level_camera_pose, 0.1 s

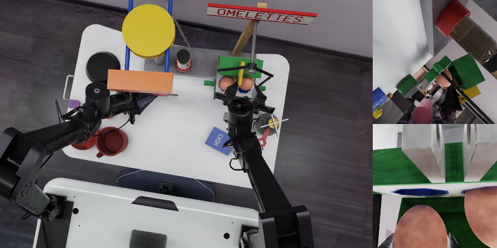R 174 872 163, 22 58 79, -96 0 27, 42. L -103 896 138, 86 41 32, 7 -70 71, 15. Camera 999, 0 100 5, 100 0 0
R543718291522558579404500527042 L474724284586541532507430571015

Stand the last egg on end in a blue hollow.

R544718291523558579404500527035 L474724285586541532507430571000
